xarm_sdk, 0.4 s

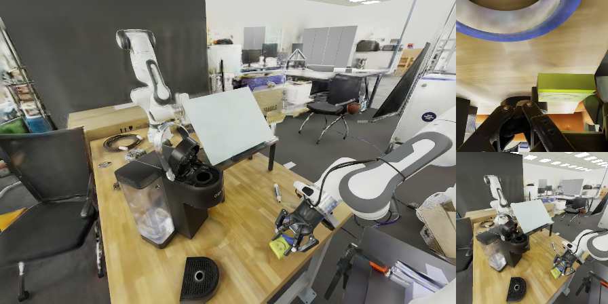R 366 34 59, 25 70 -67, -94 34 0, 52. Camera 243 395 617, 59 -63 -51, -74 -67 -3
arm.set_servo_cartesian([365.7, 33.9, 58.8, 179.7, 47.8, -110.3])
arm.set_gripper_position(504)

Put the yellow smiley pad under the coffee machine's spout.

arm.set_servo_cartesian([368.6, 33.6, 57.7, 179.9, 48.1, -110.2])
arm.set_gripper_position(114)
